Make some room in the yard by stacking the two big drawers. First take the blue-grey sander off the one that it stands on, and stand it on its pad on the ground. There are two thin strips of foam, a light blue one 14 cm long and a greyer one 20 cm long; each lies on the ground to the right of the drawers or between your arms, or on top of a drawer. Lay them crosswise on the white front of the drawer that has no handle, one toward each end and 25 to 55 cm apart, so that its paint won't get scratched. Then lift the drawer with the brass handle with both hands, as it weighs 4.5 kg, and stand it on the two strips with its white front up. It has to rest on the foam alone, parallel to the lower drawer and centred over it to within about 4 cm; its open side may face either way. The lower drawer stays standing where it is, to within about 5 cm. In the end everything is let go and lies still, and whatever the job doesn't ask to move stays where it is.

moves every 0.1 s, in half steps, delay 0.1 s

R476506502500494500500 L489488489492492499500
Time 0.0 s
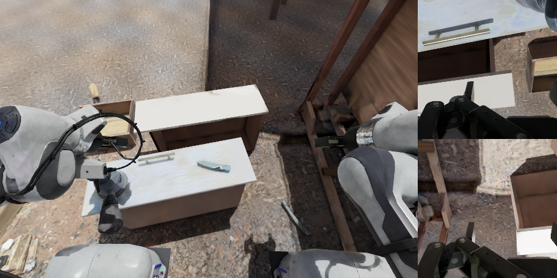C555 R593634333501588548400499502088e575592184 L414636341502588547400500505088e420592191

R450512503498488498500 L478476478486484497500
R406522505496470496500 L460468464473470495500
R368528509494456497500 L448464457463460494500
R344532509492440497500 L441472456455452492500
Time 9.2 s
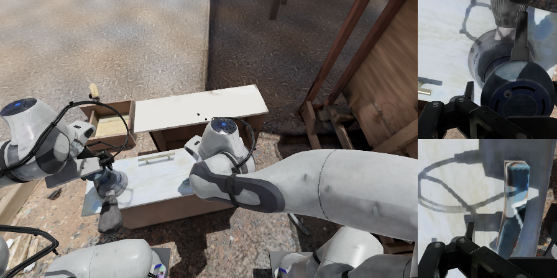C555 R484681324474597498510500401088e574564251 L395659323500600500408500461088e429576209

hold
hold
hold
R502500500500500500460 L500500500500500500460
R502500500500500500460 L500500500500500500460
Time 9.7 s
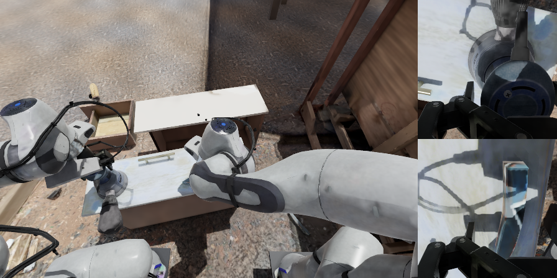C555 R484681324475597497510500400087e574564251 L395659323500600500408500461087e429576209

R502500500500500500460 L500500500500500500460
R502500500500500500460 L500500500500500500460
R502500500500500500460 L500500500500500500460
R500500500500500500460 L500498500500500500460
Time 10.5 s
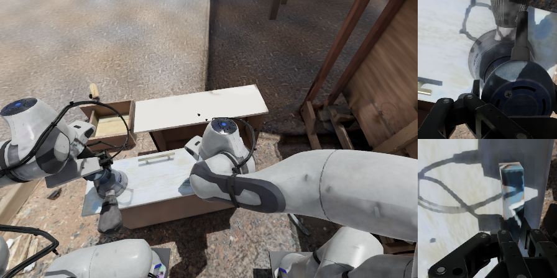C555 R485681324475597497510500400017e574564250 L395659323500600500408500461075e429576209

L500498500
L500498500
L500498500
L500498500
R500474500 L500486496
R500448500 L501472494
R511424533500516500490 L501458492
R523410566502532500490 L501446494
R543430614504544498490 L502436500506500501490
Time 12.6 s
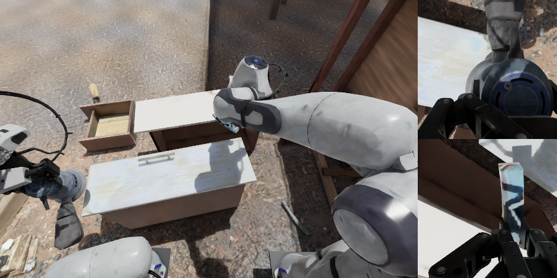C555 R513665389479596519425497434016e567569270 L368640302502600495409500458075e429579204

R556512698499556490490 L368576491511506505490
R556510698499554490490 L384604509507506505490
R556510698499554490490 L395620520505506506490
R550540678499552488490 L411630533505506506490
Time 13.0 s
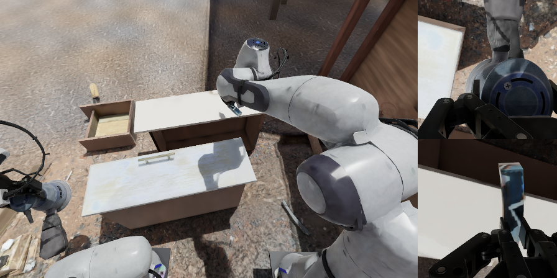C555 R522662413485596524409496460016e561576284 L349655297502600498409501458075e424577208

R541572657499550488490 L420634542505506506490
R523602612499532488490 L430636549505506506490
R507618576499518490490 L435638555505506506490
R501608546501506492490 L439638558505506506490
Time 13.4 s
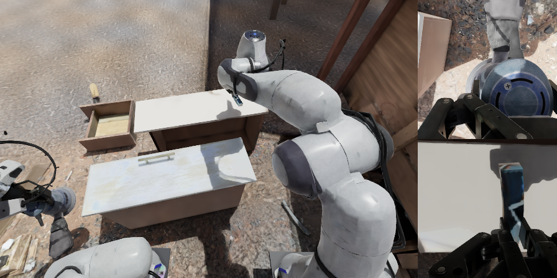C555 R529668431492597525402497482016e557586298 L338679300502600498409501459075e416570223

R497588534503502494490 L442638562505504506490
R499558528504500496490 L445620558506502503490
R496540522 L445604552505502506490
R496528520 L442588542503502506490
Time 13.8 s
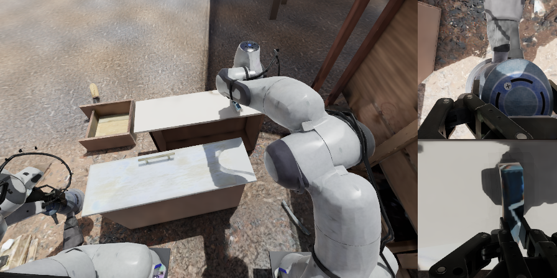C555 R529678433495597524401498484016e555591302 L334701307503600499408503460075e408567249

R496526520 L437580536501502510490
R496526520 L433592533499502510490
R496526520 L433610531499500510490
R498526520 L440620524501500506490
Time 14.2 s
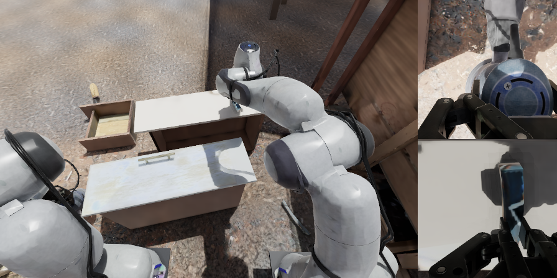C555 R529678434495597524401498484016e555592303 L330716313503600499408502461075e408572280

R500522516 L445624515503498506490
R501512514 L451608511505498506490
R501502508 L455588510509496505490
R502496504 L456564518511496507490
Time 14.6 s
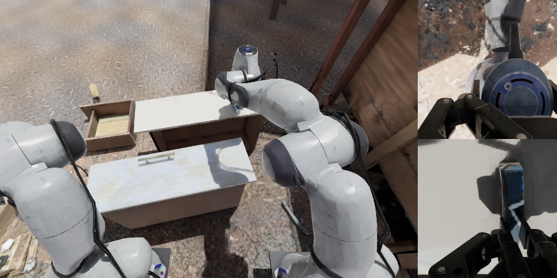C555 R528681436495597525401499484016e554594304 L327738316503600495407501462075e400586301

L456548524511496507490
R502498498 L453530533511496507490
R502498496 L455522529509496507490
R502498496 L454516527509496507490
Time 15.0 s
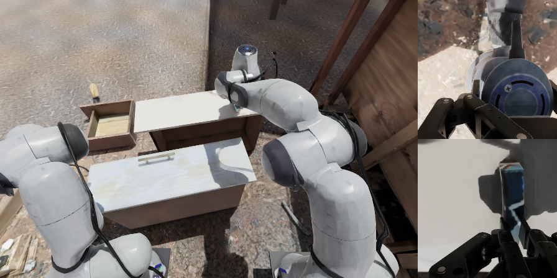C555 R528681437495597526401500484016e554594305 L324749322503600496407501462075e394595308

R502498496 L452512527507496507490
R502498496 L454512521507494507490
R502498496 L452514519505494506490
R500498496 L456510506505492506490
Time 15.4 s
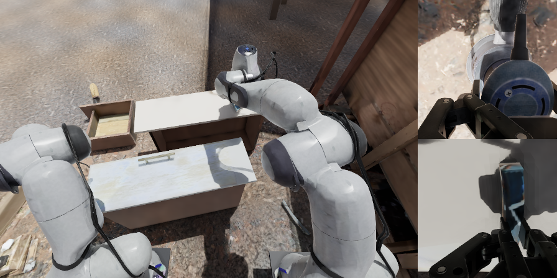C555 R529681437496597526401500484016e554594305 L322752329503600498407502464075e392599310

R500498496 L459508494503492506490
R499498494 L461510490503494506490
R500498496 L461510490503494508490
R500498496 L463510490501494508490
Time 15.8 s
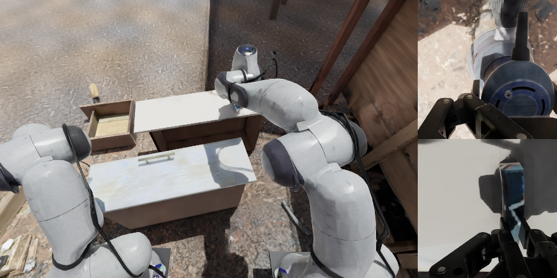C555 R529681437496597526401500484016e554594305 L322752330503600499407503463075e392599310

R500498496 L463510490501494508490
R500498496 L463510490501494508490
L463510490501494508490
L463510490501494508490
L463510490501494508490
L463510490501494508490
L463510490501494508490
L463510490501494508490
L463510490501494508490
L463510490501494508490
L463510490501494508490
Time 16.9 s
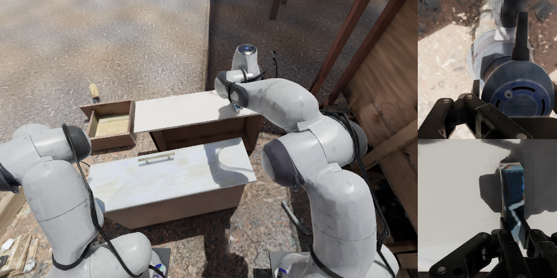C555 R528681436496597525401500484016e554594305 L322752330503600499407503463075e392599310

L463510490501494508490
L483508494501494508490
L504506500501494508490
R502502498500500498526 L504506500501494508514
R502502498500500498526 L502506498501494508513
R500502498500500500526 L502506498503496506513
R500500498500500500515 L498504496503496506509
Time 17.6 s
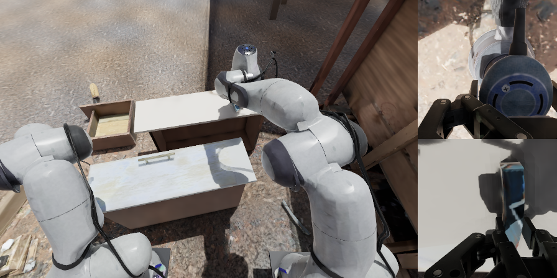C555 R529681436496597525401500484033e554594305 L323752331502600499407502463084e393599311

L493502487503494506500
L490500479501492506500
L494502478500494504500
L498500480
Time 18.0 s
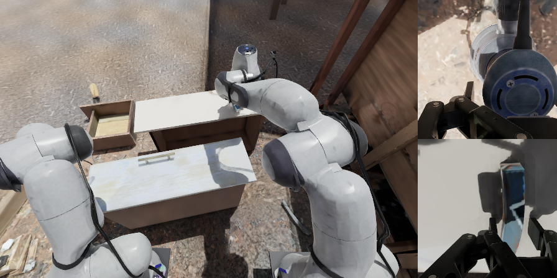C555 R529681436496597525401500484041e554594305 L322753332500600500408500462088e393600311

L500498484
L501496492
L502496496
L502494500
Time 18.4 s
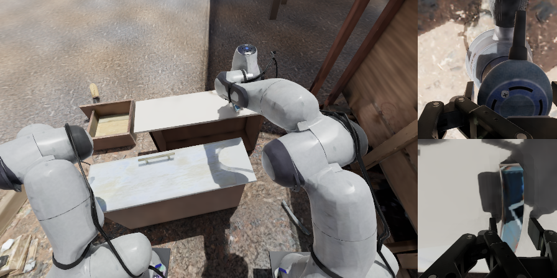C555 R529681436496597525401500484041e554594304 L322753330499600499408499460088e393600311

R502474496 L502468502
R503448488 L502442502
R518422462502520498512 L506402503504500496500
R534404436502542496512 L512370503503502490500
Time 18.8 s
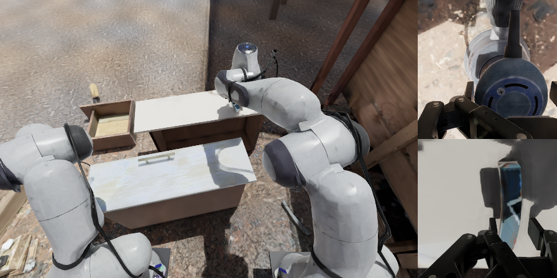C555 R529676435496596526401500486043e555591301 L320750330499600500408499460088e394597309

R559420402501560492521 L533352493513502469500
R576440374501570492510 L554346481521500448500
R591474358501576494518 L571358469528500433500
R598500354501578494508 L573372461529502427500
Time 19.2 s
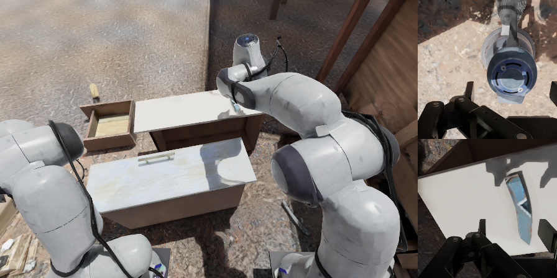C555 R539665422511596526402506521064e557581290 L326731330519598509411521461088e395587299

R599522358502578496515 L568386459529504425500
R595534366504576496508 L561398464529504427500
R590546377504576496515 L557408468527506427500
R587550385506576495508 L556414474527506427500
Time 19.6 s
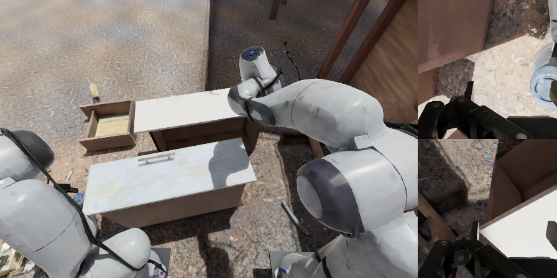C555 R553669404524595520417509555080e562573279 L336715324551583524424556467088e390581288

R584556389505578493508 L554420477527504427500
R584558393505578493500 L552426477527504425500
R582560397505578493500 L556432476527504425500
R583562399505578493500 L558432474527504423500
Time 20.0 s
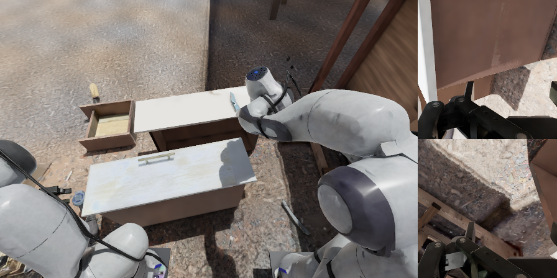C555 R566679386534593509447511584088e566569273 L346700319577553535451585480088e381584283

R581564402505578491500 L566432471527504427500
R581566402507578491500 L573430471525504429500
R579572402507578491500 L568444475518504442500
R579574402507578491500 L562454480514504454500
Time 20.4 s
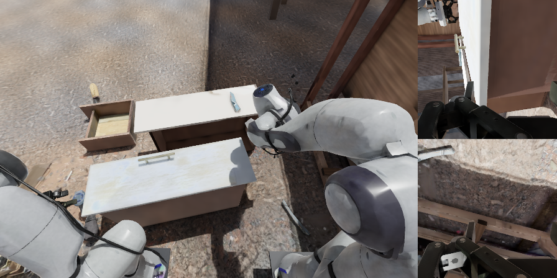C555 R579692370540592495486511598088e569569272 L357689315591516539484599495088e373590281

R575582402507578491500 L543474488507502471500
R573588404507580491500 L525484493502502484500
R565602407507578491500 L512490495499502490500
R557614408507578493500 L506490495497502492500
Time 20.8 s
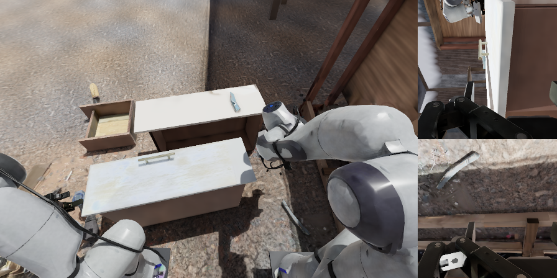C555 R590705351540589480527509596088e570569273 L363686314592502539497600501088e370593281

R546626411507576493500 L504492496497502494500
R540632412507574491500 L504492496495502494500
R536640416507570489500 L504494496495502494500
R532644418507566489500 L502496496495502494500
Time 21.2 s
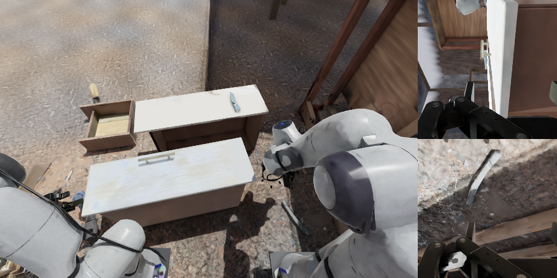C555 R595722333532589467561507579088e567572279 L364685314592501539498600502088e370593281

R533650424505558489500 L502498496
R533656428505554489500 L500502496
R538656440503544492500 L500502496
R543656448503536492500 L500504496
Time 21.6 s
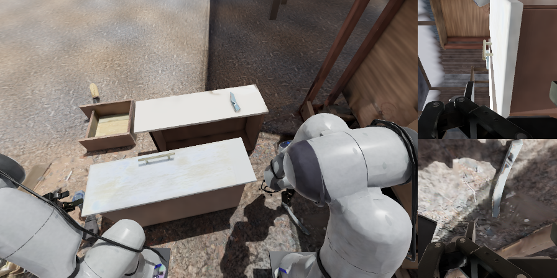C555 R598742317524588460582504558088e560581292 L364684314592500539500600500088e370593281

R544646459503524494500 L500504496
R543636468504514496500 L500504496
R536616482504506498500 L500502496
R531600491 L500502496
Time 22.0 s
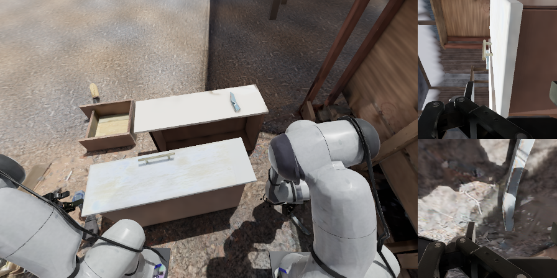C555 R603761307522588457588501547088e560595308 L364685313592499539501600500088e370593281

R526586497
R524576502
R519556508
R517540514
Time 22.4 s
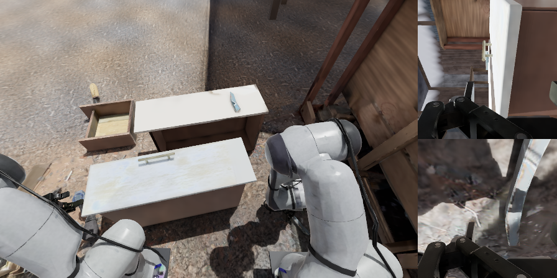C555 R605771303523587457588500547088e561605315 L364685313592500538501600499088e370593281

R514528519
R510522519
R510520519
R510520517
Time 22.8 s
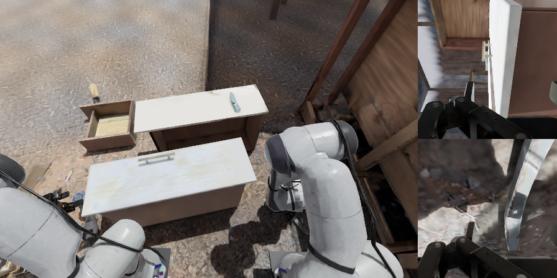C555 R606773303523587457588500547088e561608317 L364685313593500538501600499088e370593281

R509518513
R509516507
R506512503
R502506502
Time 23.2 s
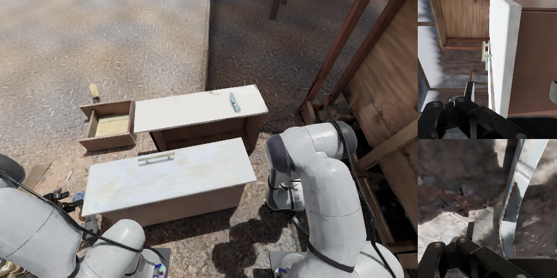C555 R607775305522588458588500547088e562610318 L364685313593500538501600499088e370593281

hold
R496496500
R496494500
R498494500
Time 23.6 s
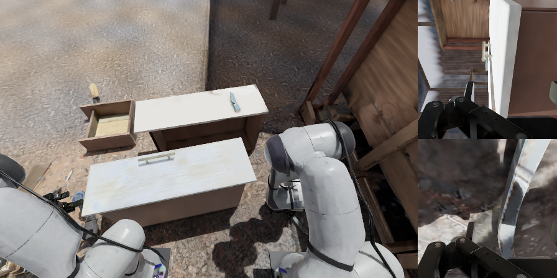C555 R607776305522588458588500547088e562611318 L364685313593500538500600500088e370593281

R498494500
R498494500
R498494500
R498494500
R498494500
R498494500
R498494500
R498494500
R498494498
R500494498
R500494496
R502494496
R502496496
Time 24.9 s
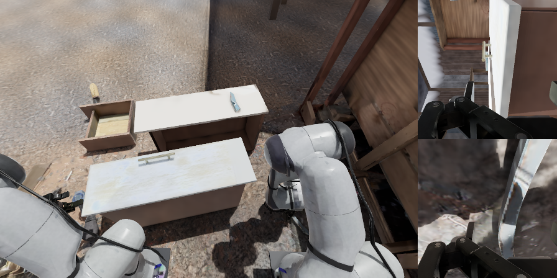C555 R607776305522588459588500547088e562611318 L364685313593500538500600500088e370593281

R502496496
hold
hold
hold
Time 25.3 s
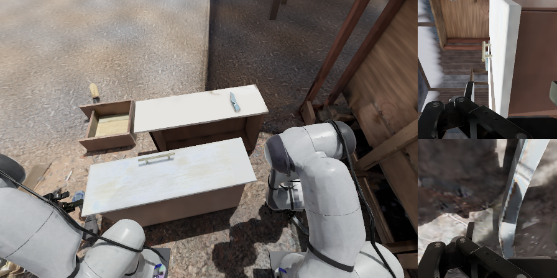C555 R607775305522588459588500547088e562610318 L364685313593500538500600500088e370593281

hold
hold
R500502500500500500460
R500502500500500500460
R500502500500500500460
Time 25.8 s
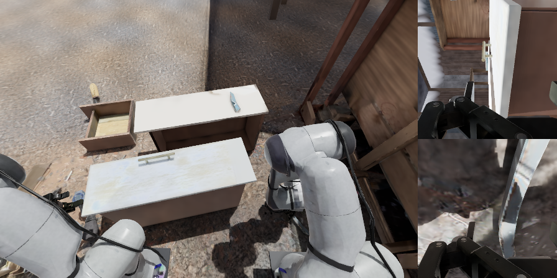C555 R607775305522588459588500547077e562610318 L364685313593500538500600500088e370593281

R500502500500500500460
R500502500500500500460
R500502500500500500460
R500502500500500500472
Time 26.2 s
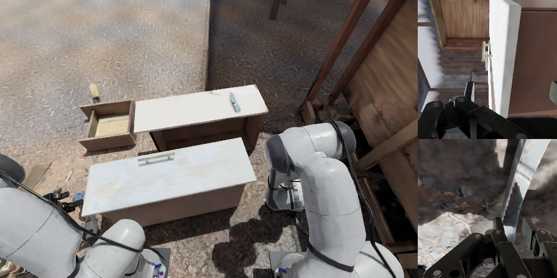C555 R607775305522588459588500547020e562610318 L364685313593500538500600500088e370593281

R500502500500500500488
R500502500500500500489
R500502500500500500489
R500502500500500500489
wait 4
R500474500
R500446500
R499398512500492500490
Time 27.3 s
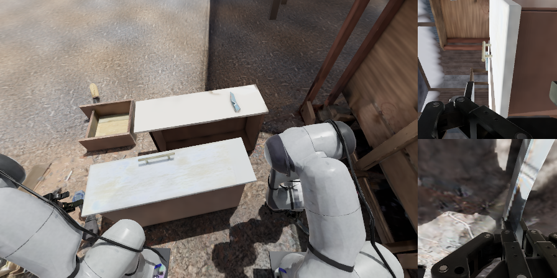C555 R607774305522588459588500547011e561609317 L364685313593500538500600500088e370593281

R492356523498484500490
R481328548498474502490
R470316563498468504490
R463320576499462506490
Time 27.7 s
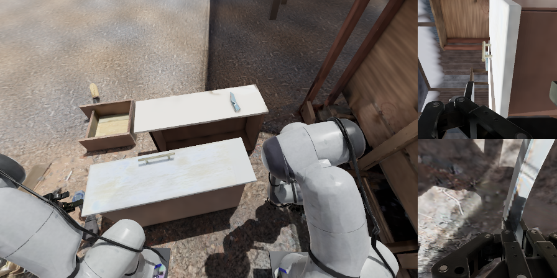C555 R609758311528588460584497554011e556596307 L364685313593500538500600500088e370593281

R464328582499458506490
R468336586499454506490
R473340591499452506490
R471342597500450504490
